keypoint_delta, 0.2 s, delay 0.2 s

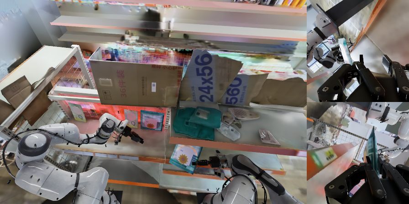R 315 1037 326, -99 17 -4, -14 -92 -37, 18. L -55 1018 481, 83 47 -32, -13 71 70, 45. Camera 1138, 2 76 65, 100 -3 0

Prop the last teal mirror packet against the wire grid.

R401506508497480476503512489 L566493476477513441470465440
